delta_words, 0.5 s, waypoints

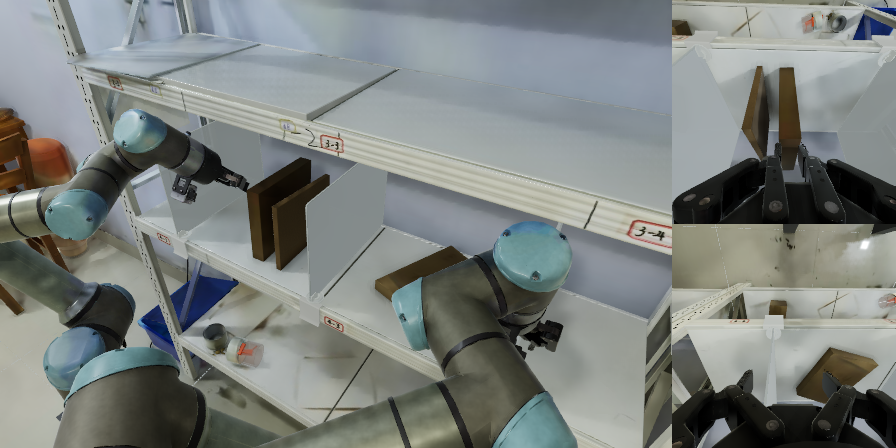R 283 562 452, 24 89 39, -84 -1 54, 88. L -231 518 852, 37 71 60, -85 0 53, 24. Camera 778, 0 60 80, 100 0 0

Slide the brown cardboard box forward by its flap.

L away 1 tipaway 0 close 24
